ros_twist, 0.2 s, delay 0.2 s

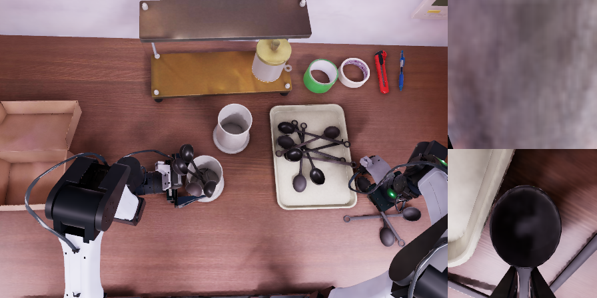R 273 -445 28, -2 2 -100, 46 -89 -3, 12. L 313 16 51, 8 -100 -5, -100 -8 0, 84. Camera 150 2 864, 29 -5 -96, -1 -100 5

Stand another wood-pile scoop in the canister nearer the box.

right_twist: {linear: {x: -0.017, y: 0.011, z: 0.092}, angular: {x: 0.00, y: 0.00, z: 0.02}}
right_gripper: {position: 0.000}
left_twist: {linear: {x: 0.000, y: 0.000, z: 0.000}, angular: {x: 0.00, y: 0.00, z: 0.00}}
left_gripper: {position: 0.070}
